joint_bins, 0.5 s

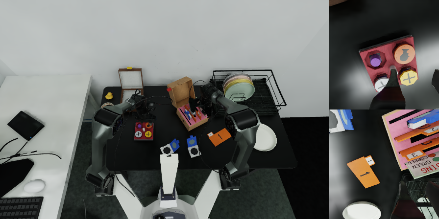R joints 17 106 -72 -11 57 -73, 351 -234 176, 7 -15 -99, 99 8 6, 29. L joints -26 122 -76 -8 49 -4, 336 104 94, -7 -9 -99, -33 -94 11, 53. Camera -167 10 1078, 51 -2 -86, -5 -100 -1

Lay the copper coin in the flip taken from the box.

128 128 128 128 128 128 76 121 135 128 144 120 135 134
